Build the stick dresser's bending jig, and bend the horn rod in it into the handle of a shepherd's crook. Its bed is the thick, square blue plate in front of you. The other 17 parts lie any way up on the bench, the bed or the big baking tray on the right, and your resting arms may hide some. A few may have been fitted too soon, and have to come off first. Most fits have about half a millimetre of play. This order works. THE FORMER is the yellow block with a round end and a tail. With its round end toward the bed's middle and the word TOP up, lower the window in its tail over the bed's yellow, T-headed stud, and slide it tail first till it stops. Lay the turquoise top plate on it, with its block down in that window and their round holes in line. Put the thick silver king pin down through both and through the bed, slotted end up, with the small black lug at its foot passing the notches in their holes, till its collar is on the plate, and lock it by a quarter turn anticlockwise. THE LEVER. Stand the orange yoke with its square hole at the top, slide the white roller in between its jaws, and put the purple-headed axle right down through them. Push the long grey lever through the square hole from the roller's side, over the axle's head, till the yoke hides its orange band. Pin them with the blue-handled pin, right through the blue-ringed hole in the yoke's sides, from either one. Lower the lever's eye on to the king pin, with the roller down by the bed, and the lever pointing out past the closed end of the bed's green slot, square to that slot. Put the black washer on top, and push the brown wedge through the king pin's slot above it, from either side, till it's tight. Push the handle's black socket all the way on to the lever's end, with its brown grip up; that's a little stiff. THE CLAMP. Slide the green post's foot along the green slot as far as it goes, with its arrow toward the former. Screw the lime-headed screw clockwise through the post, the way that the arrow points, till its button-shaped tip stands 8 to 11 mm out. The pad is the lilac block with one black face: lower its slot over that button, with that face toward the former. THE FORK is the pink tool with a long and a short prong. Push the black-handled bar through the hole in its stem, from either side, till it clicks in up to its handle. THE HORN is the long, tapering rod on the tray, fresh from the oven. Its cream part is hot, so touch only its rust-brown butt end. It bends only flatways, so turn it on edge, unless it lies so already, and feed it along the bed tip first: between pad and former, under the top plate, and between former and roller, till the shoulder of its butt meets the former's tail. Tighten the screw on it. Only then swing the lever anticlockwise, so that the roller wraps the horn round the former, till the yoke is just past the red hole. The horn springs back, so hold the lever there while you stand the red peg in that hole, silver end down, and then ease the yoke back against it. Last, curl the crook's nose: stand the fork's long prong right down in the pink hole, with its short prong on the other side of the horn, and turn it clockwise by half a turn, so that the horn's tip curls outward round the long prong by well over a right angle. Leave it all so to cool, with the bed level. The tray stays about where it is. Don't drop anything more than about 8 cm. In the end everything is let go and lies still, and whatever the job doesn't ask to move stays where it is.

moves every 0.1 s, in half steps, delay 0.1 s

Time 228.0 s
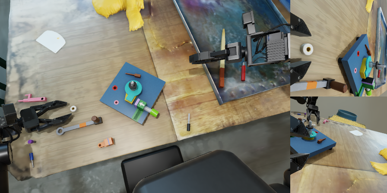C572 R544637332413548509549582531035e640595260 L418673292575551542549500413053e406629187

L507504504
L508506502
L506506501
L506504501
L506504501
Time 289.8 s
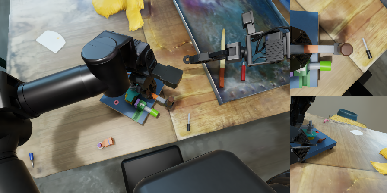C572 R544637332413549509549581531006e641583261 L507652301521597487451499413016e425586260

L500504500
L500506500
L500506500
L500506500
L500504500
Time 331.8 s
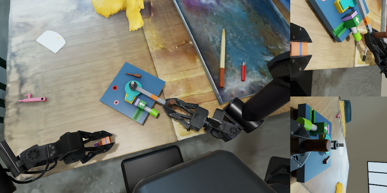C572 R520659294414518547548499588026e607587293 L469659258567571522533499405026e397551192

R514504493
R509504496
R509504496
R512502494
R512502494
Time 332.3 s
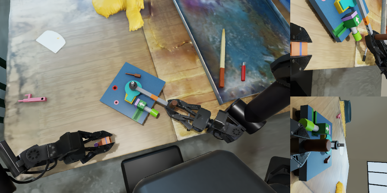C572 R523659292414518547548499588026e608587292 L469659258567571522533499405026e397551192

R509502496
R507502496
R507502496
R507502496
R507502497
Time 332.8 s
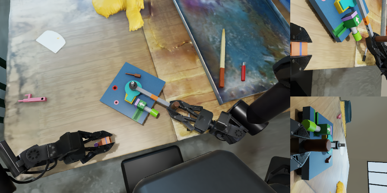C572 R524659292414518547548499588026e610587291 L469659258567571522533499405026e397551192

R507502497
R507502497
R507502497
R507502497
R505502497
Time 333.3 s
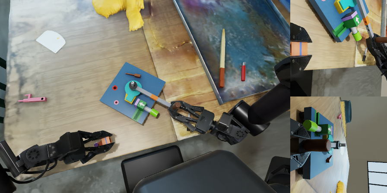C572 R525660291414518547548499588026e611587291 L469659258567571522533499405026e397551192

R505502497
R507500497
R507502497
R507500497
R505500497
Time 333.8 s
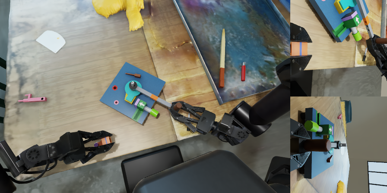C572 R526660290414518547548499588026e612587291 L469659258567571522533499405026e397551192

R504500499
hold
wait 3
R508496510500502500490e507494497
R527486535501510496490e519474490
R550474569504522493490e536452480
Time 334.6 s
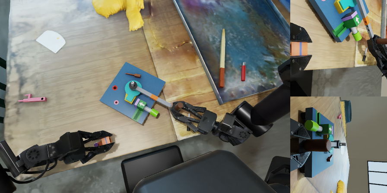C572 R529659293415520550550498586026e615584288 L469659258567571522533499405026e397551192

R566456587503530495490e548436468
R574442595502536499490e555432457
R578436590501538502490e555438449
R571436576501534506490e551448448
R555446556501528506490e541464454
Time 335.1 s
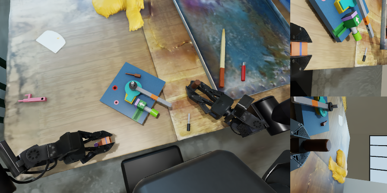C572 R547647314434520572573497568026e625572280 L469659258567571522533499405026e397551192

R534464532501518504490e526480469
R512484511501506502490e511492488
R503496503
hold
hold
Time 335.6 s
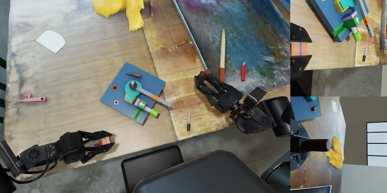C572 R551642318439518577578499562026e629568275 L469659258567571522533499405026e397551192

hold
L502498500500498500490e499502496
L506496508501494494490e494516488
L514492518503490486490e487538478
L523490526505488479490e478562470
L536486531505486470490e477584468
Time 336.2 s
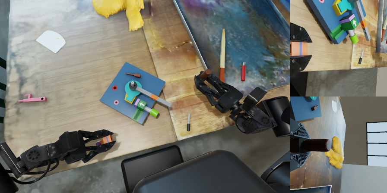C572 R551642318439518577578498562026e629568275 L472658260571565527538498407026e395559189

L551482535504486464490e478604470
L569476539505490460490e483620477
L586468538504494456490e488632489
L602460536503498453490e499640506
L618452532503506453490e509642525
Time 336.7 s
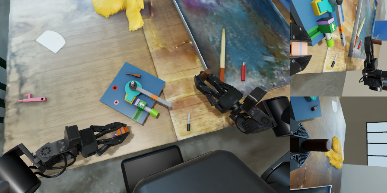C572 R551642318439518577578498562026e629568275 L489653268586537534542485411026e392586186

L630440524505512454490e519638543
L637434511505516454490e530628556
L639432495504522458490e537614568
L633428486504526464490e541598577
L622430477503528470490e545580578
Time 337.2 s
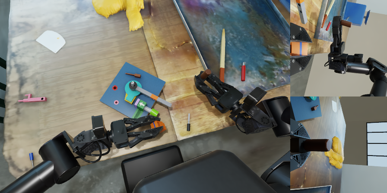C572 R551642318439518577578498562026e629568275 L522638270598502520520475405026e398615197

L608436470504528476490e544564574
L587446469505524481490e540546565
L564458472503518486490e532530548
L537476482502512492490e519516531
L516490491501506496490e509506514
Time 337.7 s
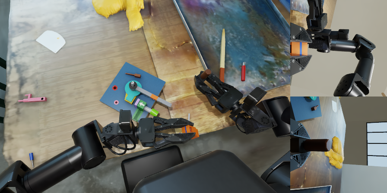C572 R551642318439518577578498562026e629568275 L541626263599487503499475403026e406627211

L504498499
hold
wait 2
L505502497501502502490e500498508
L515516495510510511490e506498528
L526536494518522519490e515496557
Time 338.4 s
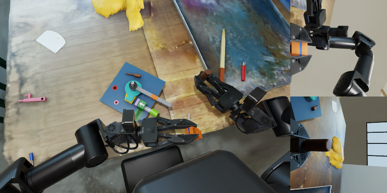C572 R551642318439518577578498562026e629568275 L543628262599490499496477403026e409627217

L533552498527530527490e524488584
L534570506532536538490e531474606
L522582520536540547490e538456620
L507586539539540554490e543436623
L488586559540536559490e548420620
